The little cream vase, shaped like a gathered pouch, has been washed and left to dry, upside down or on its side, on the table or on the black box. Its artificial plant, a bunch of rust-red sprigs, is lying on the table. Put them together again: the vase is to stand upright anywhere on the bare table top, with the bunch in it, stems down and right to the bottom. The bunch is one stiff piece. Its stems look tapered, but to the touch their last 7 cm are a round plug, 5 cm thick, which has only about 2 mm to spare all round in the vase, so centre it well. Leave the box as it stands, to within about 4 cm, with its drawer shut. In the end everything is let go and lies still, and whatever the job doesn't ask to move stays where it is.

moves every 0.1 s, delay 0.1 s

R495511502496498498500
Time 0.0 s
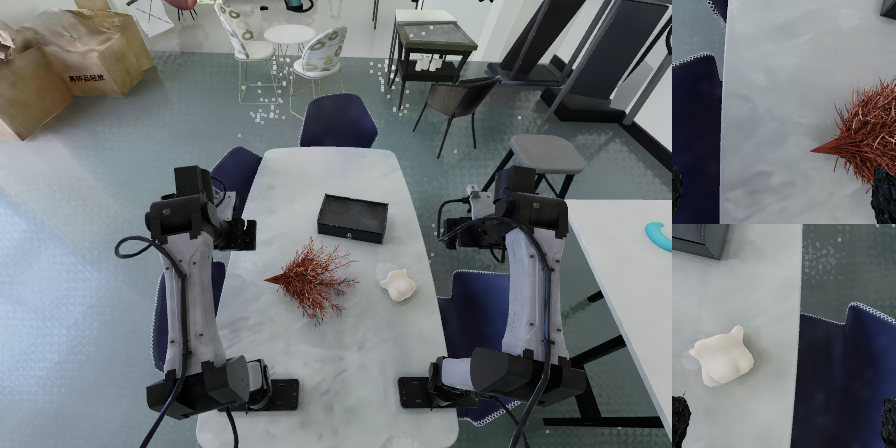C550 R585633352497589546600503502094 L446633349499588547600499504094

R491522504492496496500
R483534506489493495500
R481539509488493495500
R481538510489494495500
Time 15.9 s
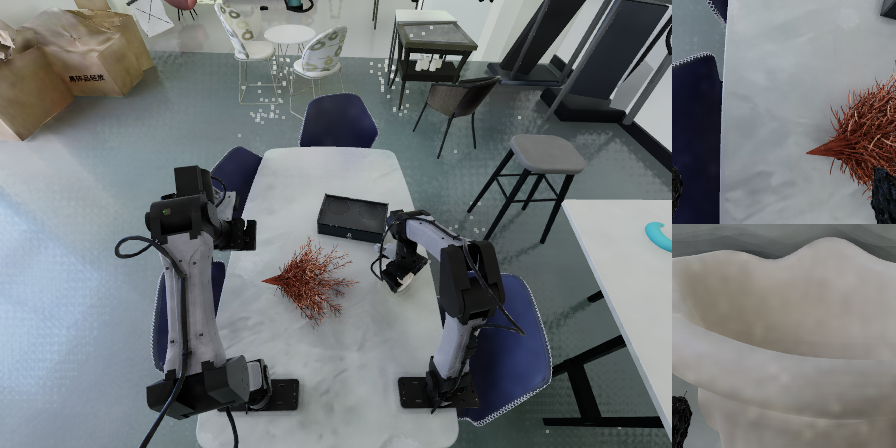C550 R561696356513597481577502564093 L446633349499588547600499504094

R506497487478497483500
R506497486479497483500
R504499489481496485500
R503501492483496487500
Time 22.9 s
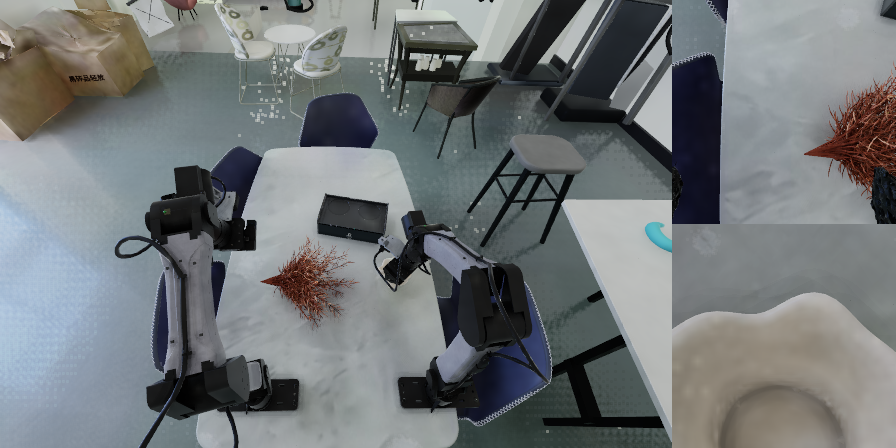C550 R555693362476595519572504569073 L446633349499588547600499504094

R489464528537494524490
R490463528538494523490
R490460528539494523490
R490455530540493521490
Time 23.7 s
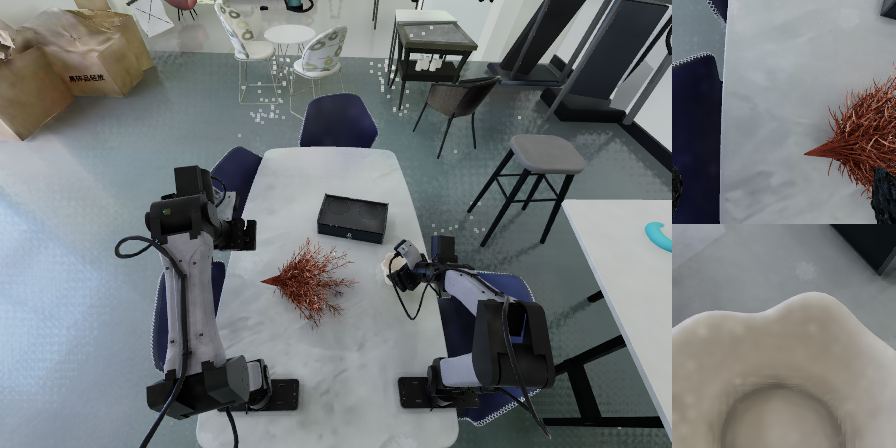C550 R555690365448569551571502570073 L446633349499588547600499504094

R498452520537495512490
R500464513532496511490
R502473508528497509490
R502478506525497508490
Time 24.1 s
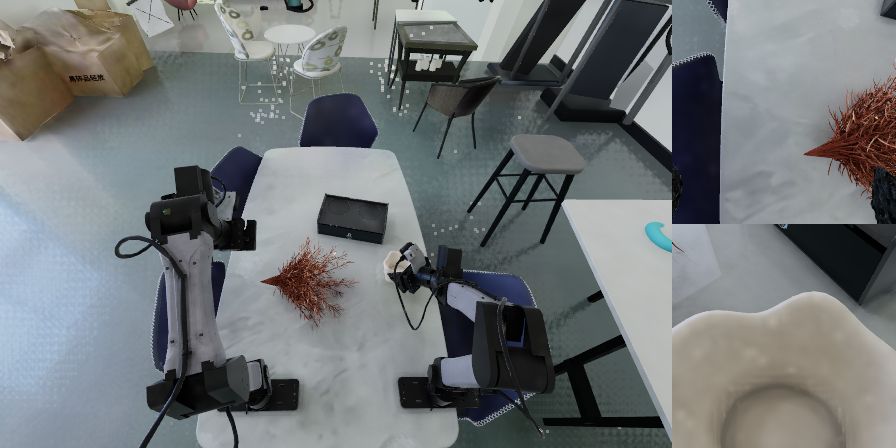C550 R556691365444556561573499569073 L446633349499588547600499504094

R502481506522497507490
R500487505517497506490
R499489504514497505490
R498489503513496504490
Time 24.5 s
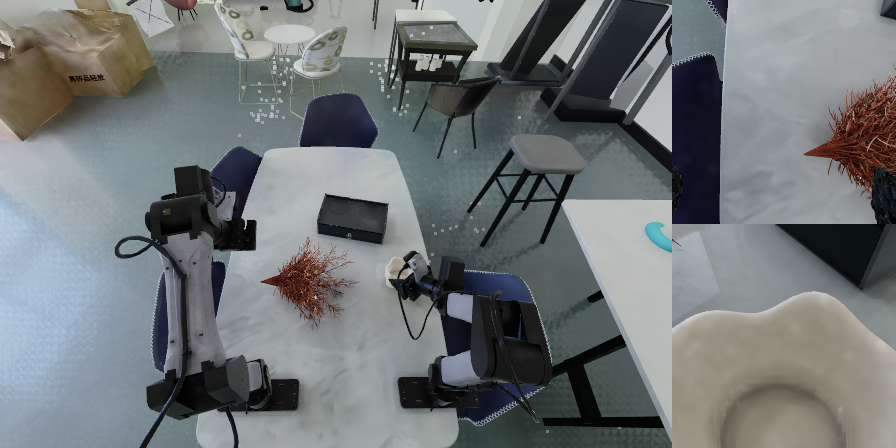C550 R557696363442552563574502567073 L446633349499588547600499504094

R499487504512496503490
R499486504512496503490
R499488503510497503490
R498491501509497503490
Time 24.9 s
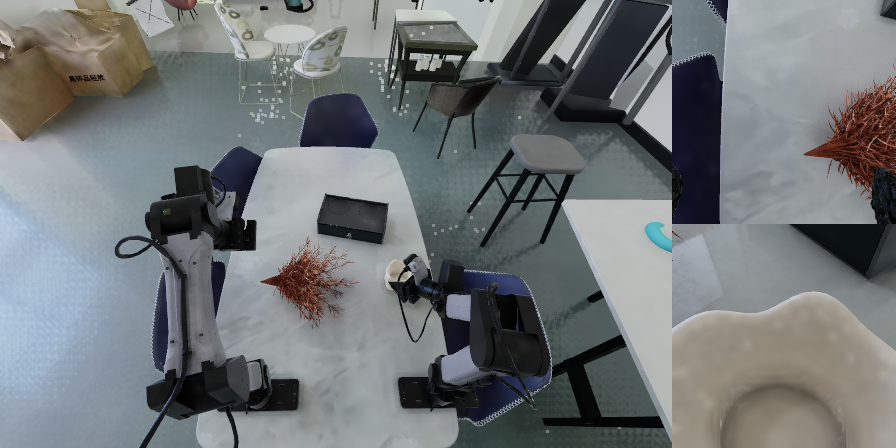C550 R557697362441551563574502567073 L446633349499588547600499504094

R498493499507498503490
R498496498506498503490
R498499496504498503490
R498500496503498503490
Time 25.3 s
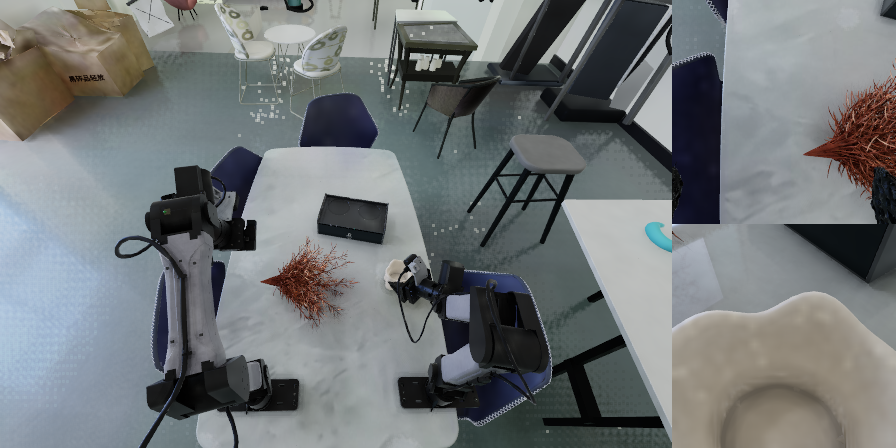C550 R557697363440549563573501568073 L446633349499588547600499504094

R499499495503499503521
R499499495502499502521
R499499495502499502518
R500493499505499502500
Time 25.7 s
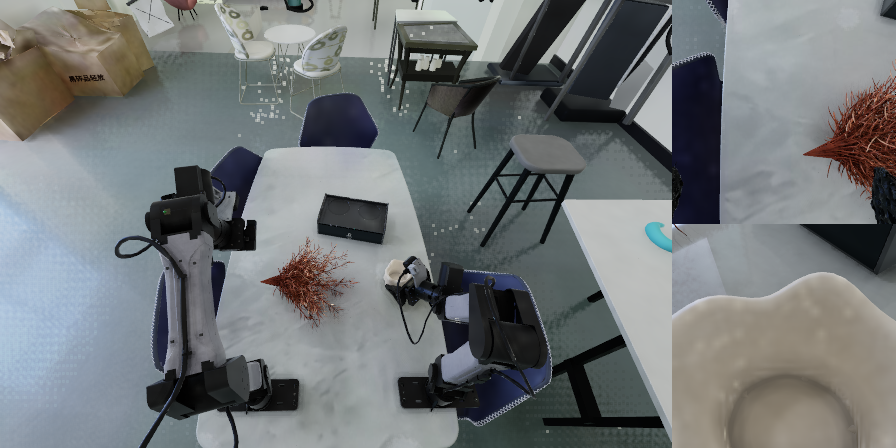C550 R556699361440551562573504568093 L446633349499588547600499504094

R501491501506499501500
R501491501506499501500
R500491501506499501500
R500491502507499501500
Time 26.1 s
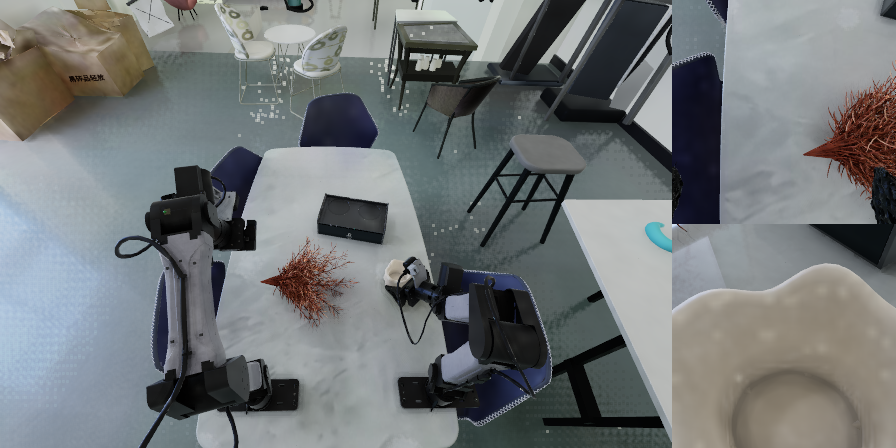C550 R556700361440551561573505568093 L446633349499588547600499504094

R501490502507499501500
R501490502507499501500
R501490502507499501500
R501490502507499501500
R501490502507499501500
R500489503507498501500
R499488504508498501500
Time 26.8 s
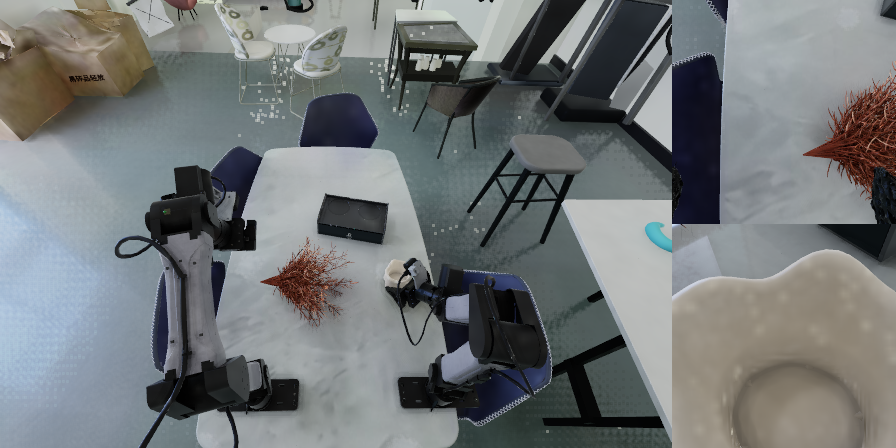C550 R557700360440551562574506567093 L446633349499588547600499504094

R499488505507498501500
R499490504506498500500
R499491504505498500500
R499491504505498500500
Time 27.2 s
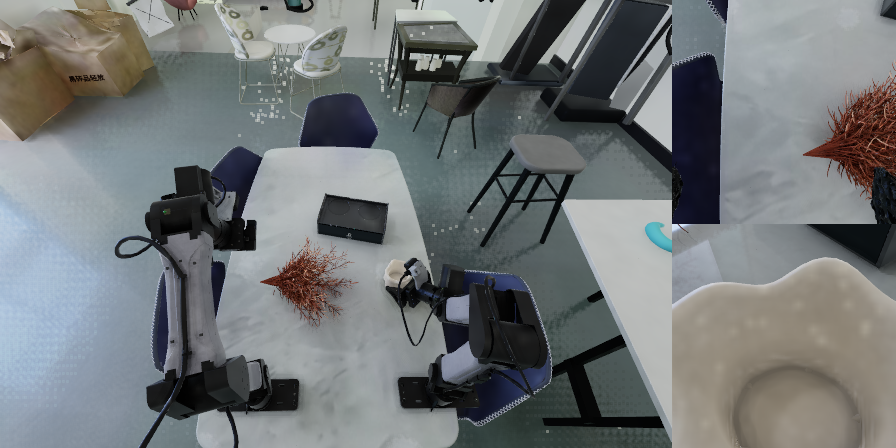C550 R557700360439550562573505568093 L446633349499588547600499504094

R499491504505498500500
R502490489503496501500
R505489475500494502500
R503489474500493502500
R499492466495492503500
R496498457490492505500
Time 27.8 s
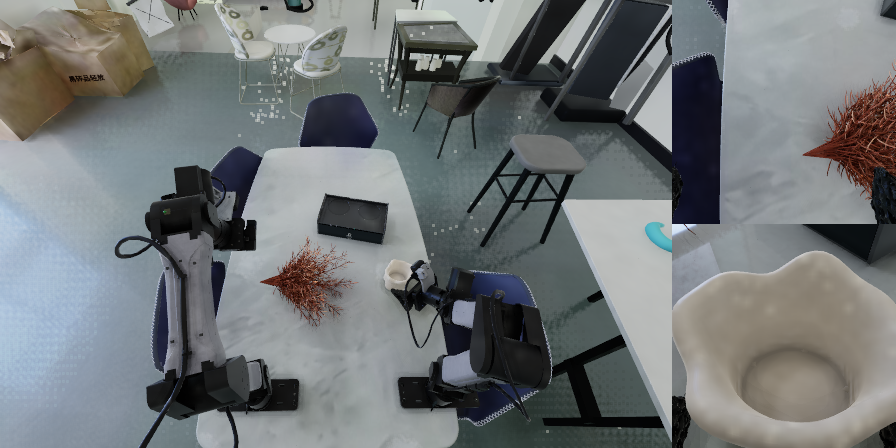C550 R560697355438550560573508568093 L446633349499588547600499504094

R497498462491493504500
R502497471489499503500
R507498479486504501500
R513485494488507495500
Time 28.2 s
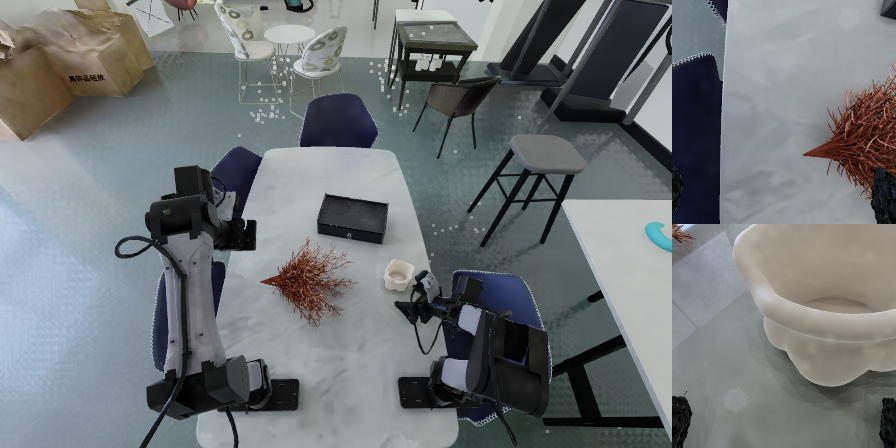C550 R562699344436555553573521565093 L446633349499588547600499504094

R517473507491508489500
R505457517498503483500
R490449520502498480500
R472448518505493479500
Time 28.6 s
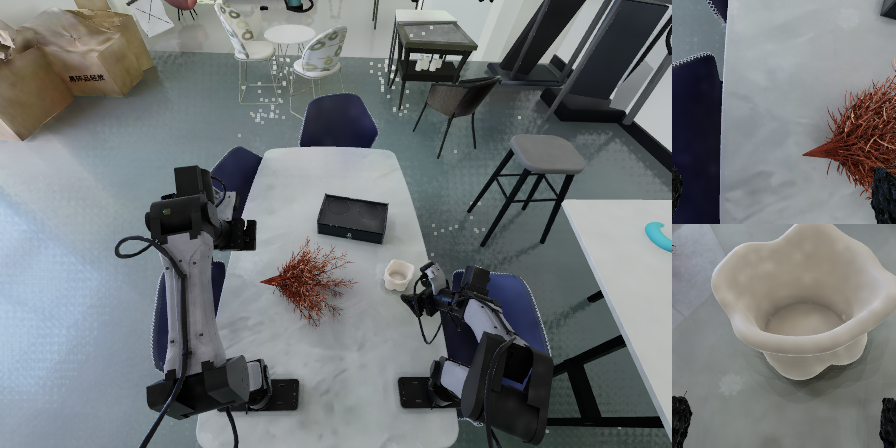C550 R563688349446564554576511564093 L446633349499588547600499504094

R467449516508493479500
R462454513510493481500
R459455512513493482500
R462461511514494485500
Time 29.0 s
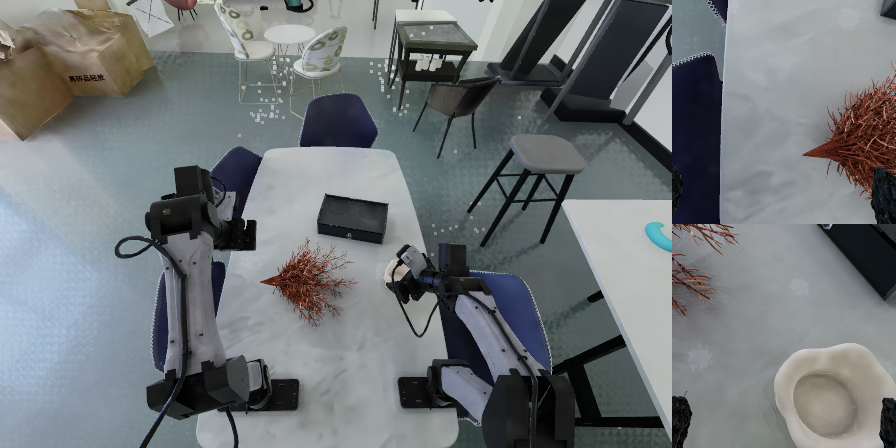C550 R548674352449569551565492576093 L446633349499588547600499504094

R466464511514495488500
R469467511515496490500
R478471512513498493500
R474473511513498493500
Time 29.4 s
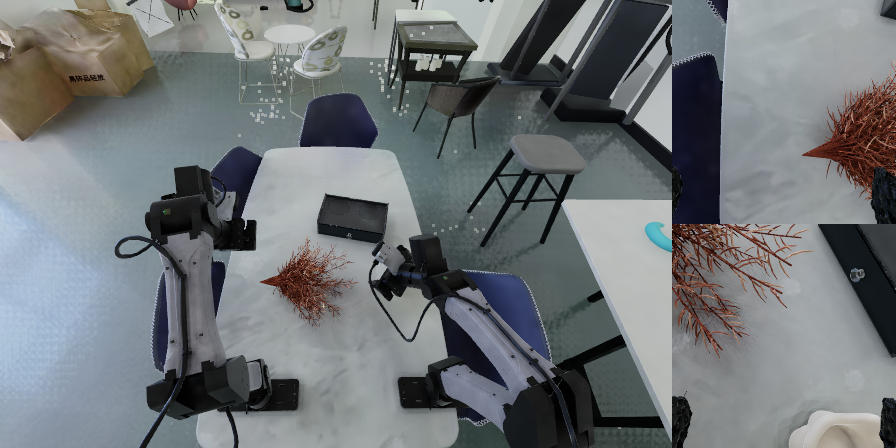C550 R535669351450570552554479581093 L446633349499588547600499504094

R469474512513497494500
R459470511515494494500
R469470514515497497500
R469471514516497497500
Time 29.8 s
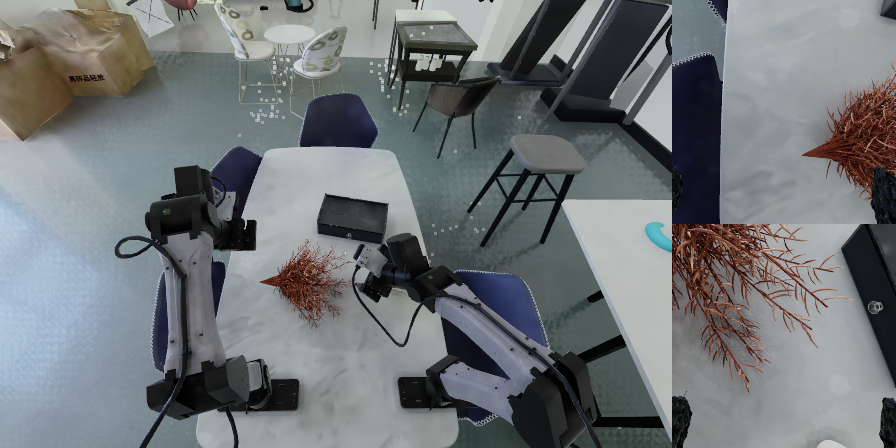C550 R524667350451571550544471585093 L446633349499588547600499504094

R465472513516497497500
R455471511516494496500
R464471512515496498500
R465472512516497498500
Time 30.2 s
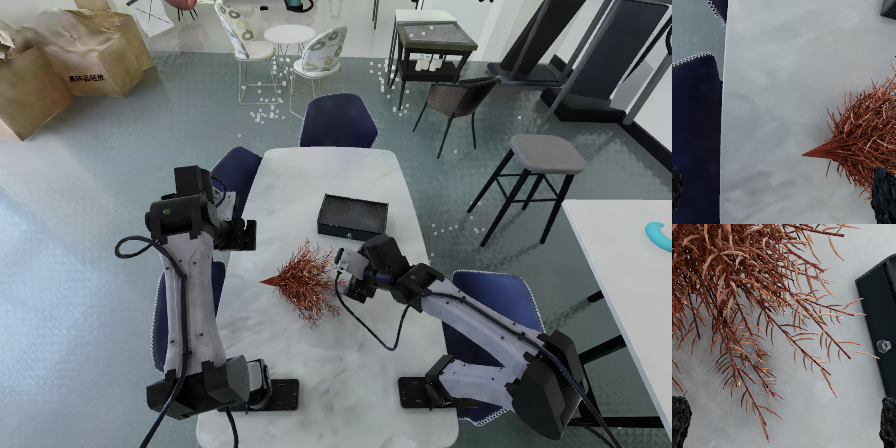C550 R513666349451571550535464586093 L446633349499588547600499504094

R462474510517497497500
R453475507517494496500
R462475509516496498500
R463476509516497498500
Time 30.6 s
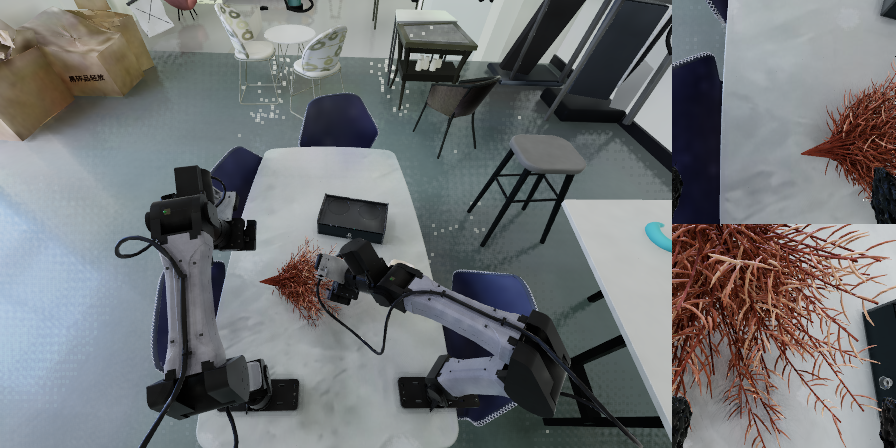C550 R502666347451571551526456586093 L446633349499588547600499504094

R461480507516496497500
R452482504516494495500
R461483505514496497500
R463487505514497496500
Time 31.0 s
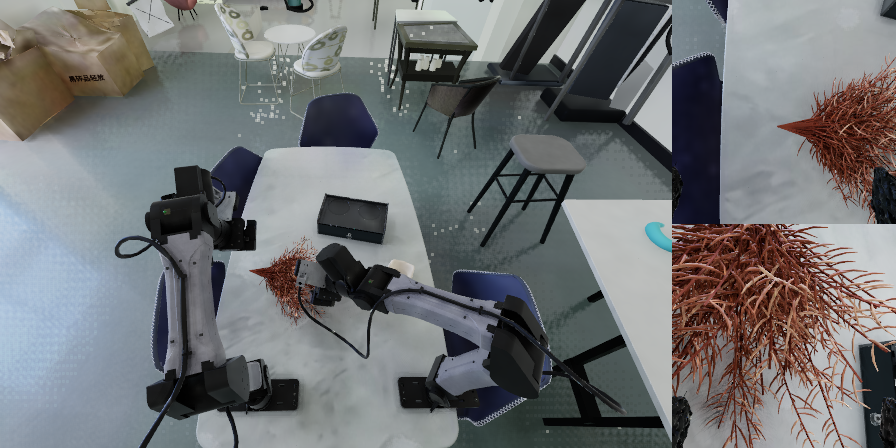C550 R490666345452569553517448584093 L446633349499588547600499504094

R462490503514497494500
R455492502515495493500
R454497499514495493500
R459502498512495493500
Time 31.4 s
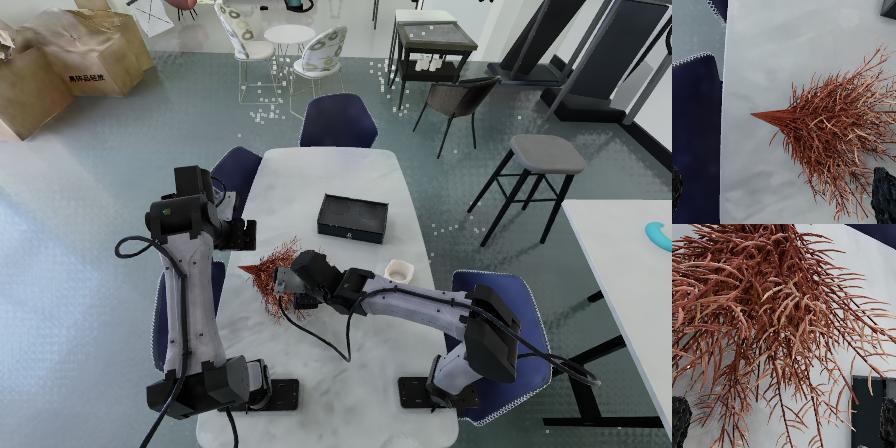C550 R478666344453567557509440579093 L446633349499588547600499504094

R465504497510496493500
R472506497508497493500
R478508497506497494500
R482509496504497494500
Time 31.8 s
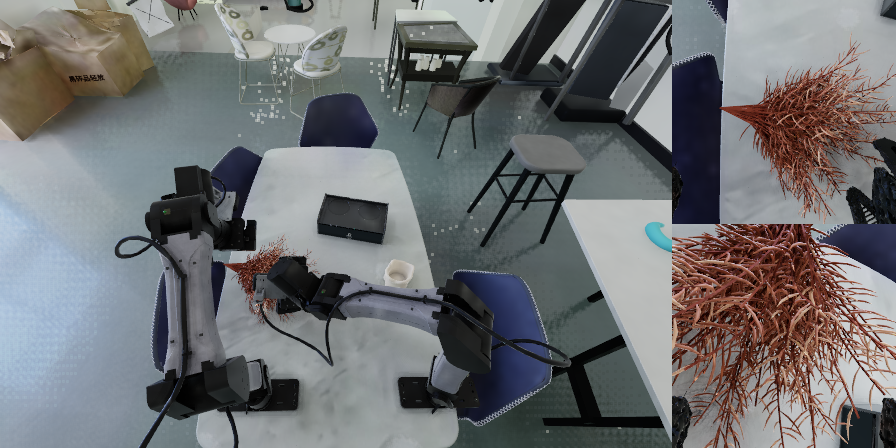C550 R468667343452565559504435576093 L446633349499588547600499504094

R484510496504498494500
R486509497503498495500
R488508497503498495500
R489503499504499497500
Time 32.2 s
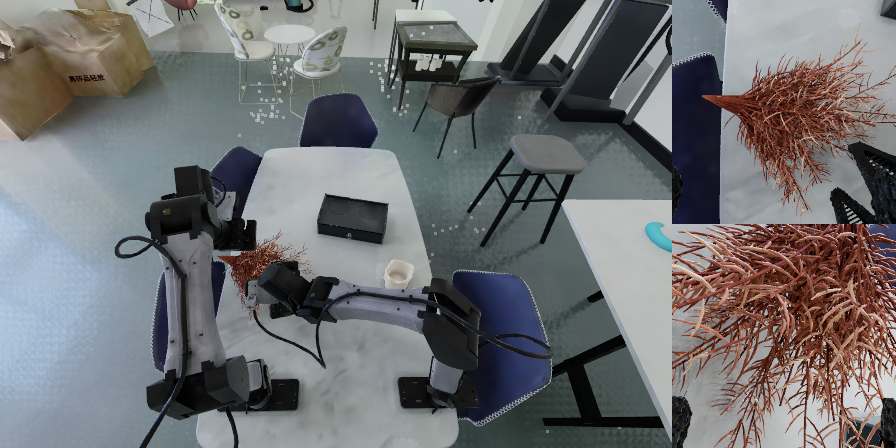C550 R465672341454568557499436577093 L446633349499588547600499504094

R486495499505499499500
R484489498505498501500
R484487499505499501500
R488487500505499501500
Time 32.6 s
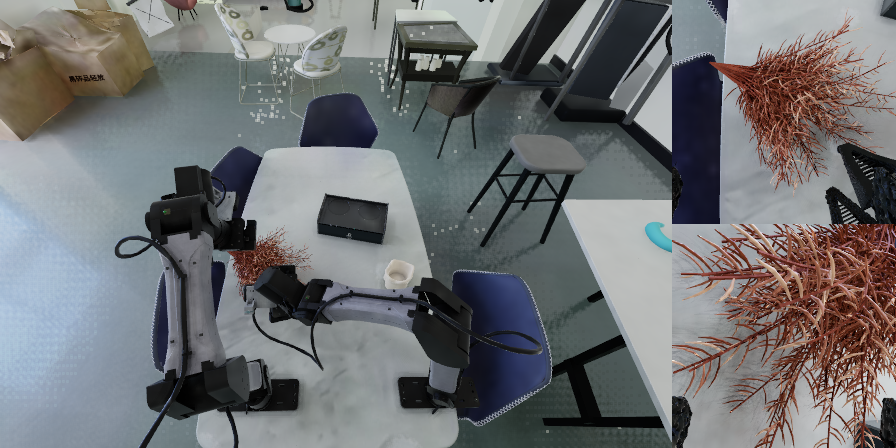C550 R464675340455569556497436577093 L446633349499588547600499504094

R490488501505500501500
R492489501505500501500
R492489501505500501500
R492489501505500501500
R492489501505500501500
R492489501505500501500
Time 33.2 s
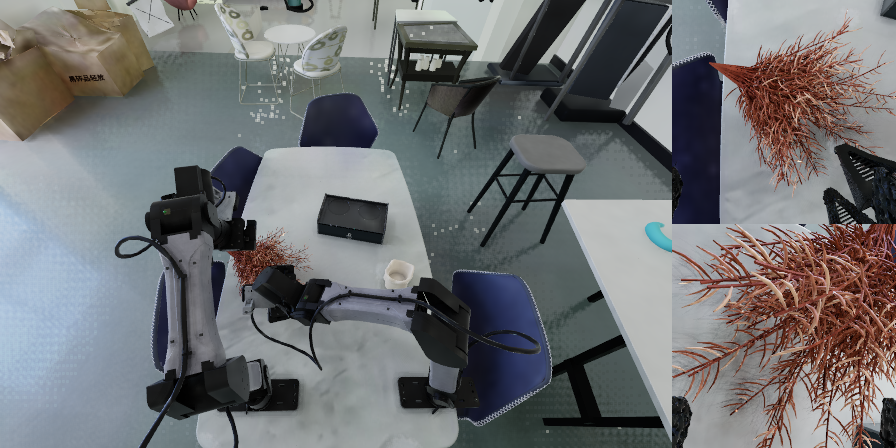C550 R463674340454569556496436577093 L446633349499588547600499504094

R492490501505500501500
R495492502503500501500
R497495503
R498496503
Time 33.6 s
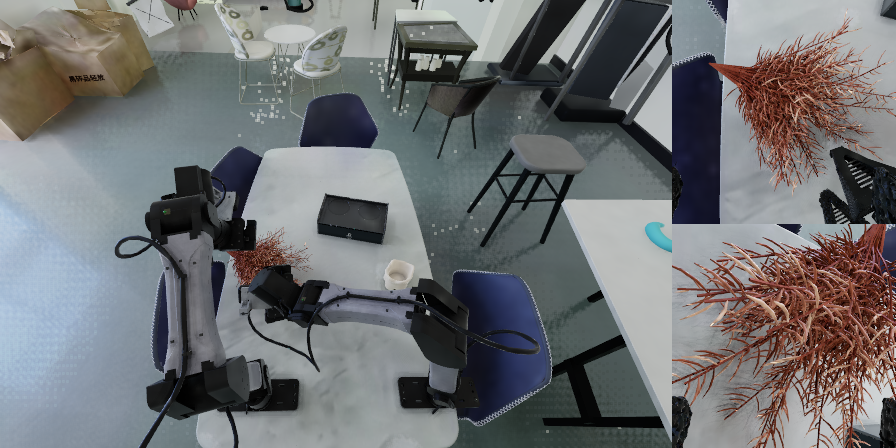C550 R462672340454568557496434575093 L446633349499588547600499504094

R498497503
R499497503
R499497503
R499497503
R499497503
R499497503
R499497503
R499498502
R499499502
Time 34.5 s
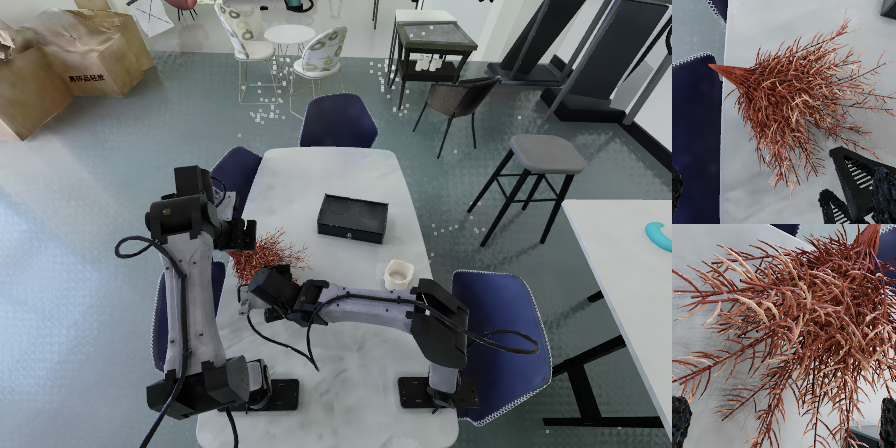C550 R461672340454567558496433574093 L446633349499588547600499504094

hold
hold
hold
R500499502
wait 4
R510493492500502499500
R520486483499503498500
R521486482499503498500
R531480478496507500500
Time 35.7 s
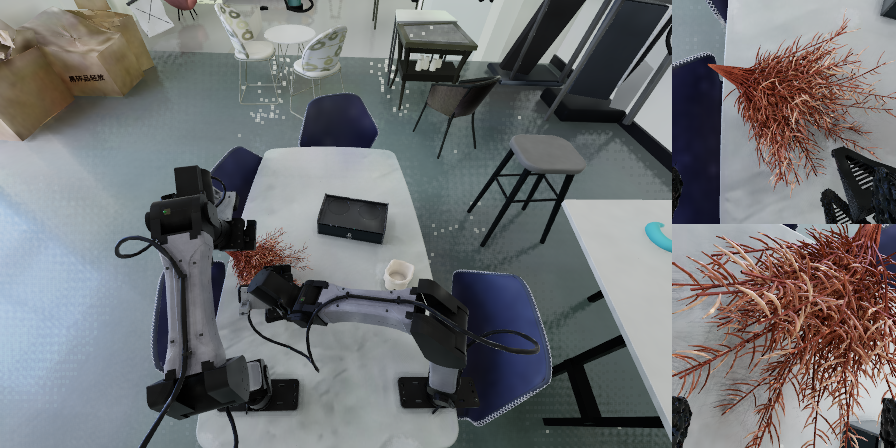C550 R463671338456568559495433574093 L446633349499588547600499504094

R541478477493511502500
R543483479492513502500
R550489485491516502500
R554495490490518503500
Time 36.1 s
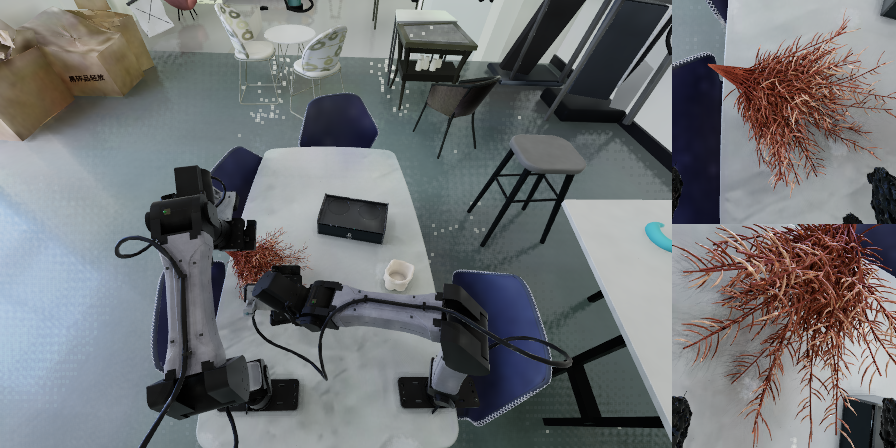C550 R471663335458568560506436577093 L446633349499588547600499504094

R551500493491517501500
R553498498492518502500 L497501507504496497500
R555496503492519503500 L495502513508492495500
R554498505493518502500 L495503516509491494500
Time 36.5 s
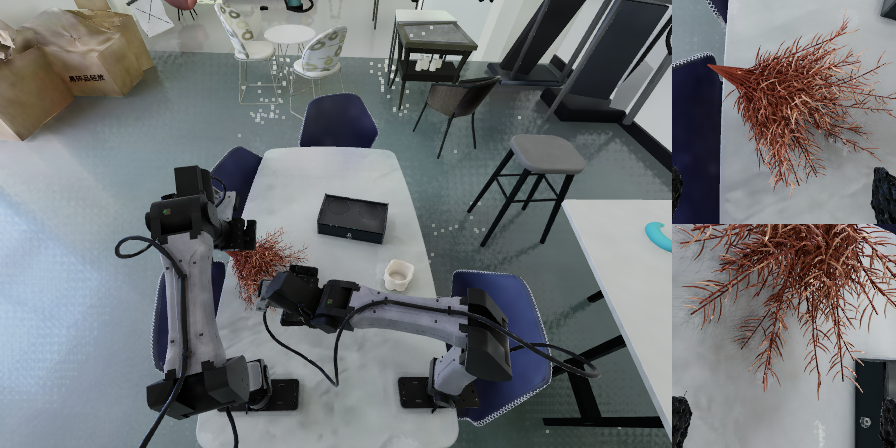C550 R482662334464571560519442579093 L445634350499588547600498506094

R556496506493519503500 L493500518513489492500
R556497505493519503500 L491496520516487491500
R553499503494518502500 L491495518516487491500
R555499503494518502500 L491494520517487491500
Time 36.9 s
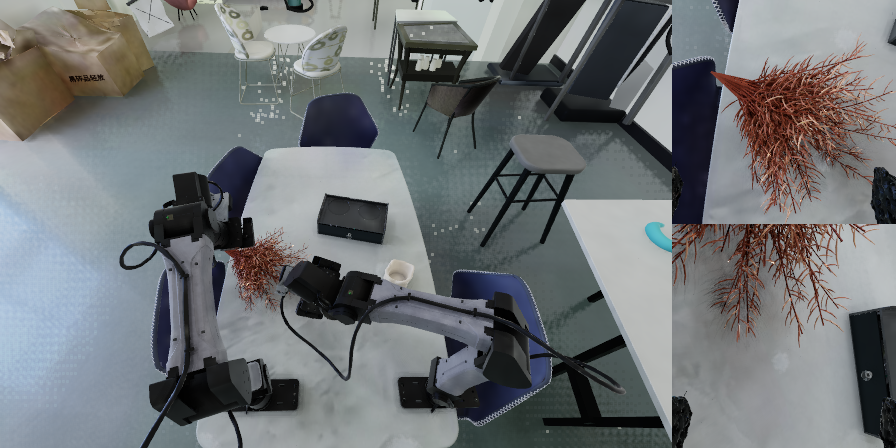C550 R494659338472573563535447577093 L442638354498585553598491518094

R556500503493519502500 L489494522518486491500
R553501502494518502500 L490493520517487492500
R555500501494518502500 L488495519518486492500
R556501499493518503500 L487497517518485492500
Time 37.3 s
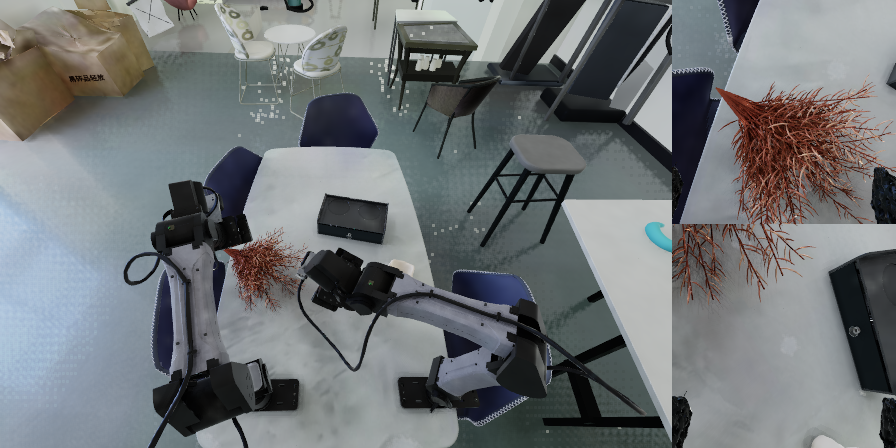C550 R506656341479574564549451572093 L438640359496579561594482530094

R552502499494517502500 L487497514516486492500
R552502497493518503500 L486499514516485492500
R552504495493518503500 L485503515516485491500
R549505494493516502500 L487505512515486492500
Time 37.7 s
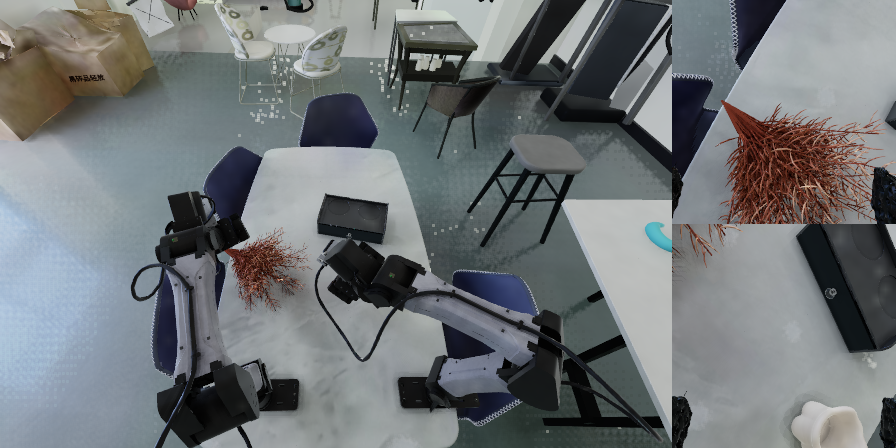C550 R520654345487574566563455563093 L434646361491574567586472542094

R550504493493516503500 L487505512514486492500
R551504491492517504500 L487504512515485492500
R545505490492515504500 L487501511514487493500
R546505488492516504500 L487502510513487493500
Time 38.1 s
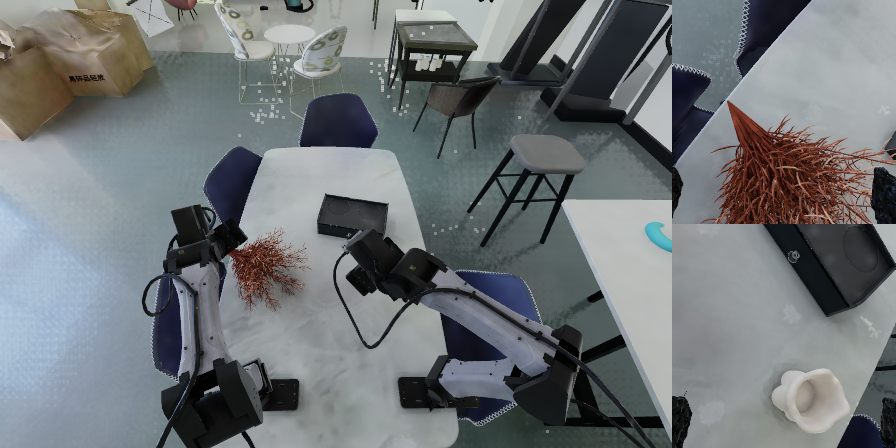C550 R533651348496575566575459551093 L431653362489571569577462551094

R546505487492516505500 L486501511514486493500
R541505487492514505500 L488500510513488495500
R542503485493515506500 L488500510512488494500
R542501484493516506500 L487498510513487495500
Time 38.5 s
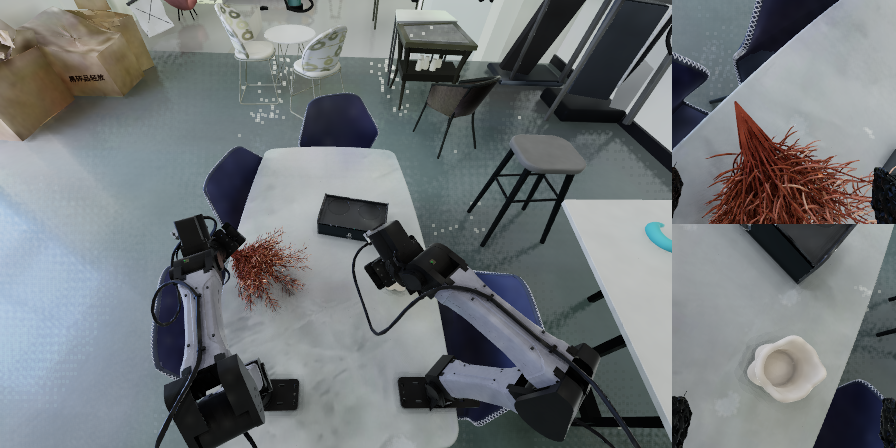C550 R546651349504577563584463540093 L429658364487568572568453557094

R537501484493514506500 L488497509512489496500
R538498483494515507500 L488500508511489495500
R538495482495516508500 L487499509512488495500
R532493483496514508500 L488498508511489496500
